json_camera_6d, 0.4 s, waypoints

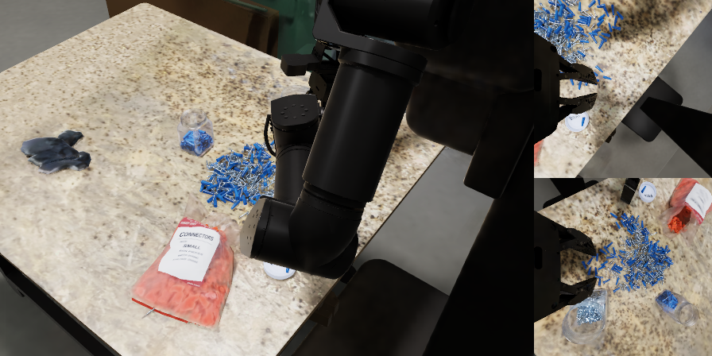R 106 -109 1261, -23 74 63, -34 -67 66, 56. L 91 72 1114, 15 70 70, 2 70 -71, 23. Camera 898, 0 -71 -71
{"right": {"position": [0.106, -0.109, 1.261], "rotation": [-0.914, 0.059, -0.401, -0.335, -0.668, 0.664], "gripper": 0.056}, "left": {"position": [0.091, 0.072, 1.114], "rotation": [0.989, -0.121, -0.087, 0.023, 0.702, -0.712], "gripper": 0.023}}

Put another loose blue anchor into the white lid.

{"right": {"position": [0.107, -0.107, 1.260], "rotation": [-0.914, 0.059, -0.402, -0.336, -0.664, 0.667], "gripper": 0.056}, "left": {"position": [0.113, 0.061, 1.153], "rotation": [0.988, -0.070, -0.139, -0.050, 0.703, -0.709], "gripper": 0.022}}
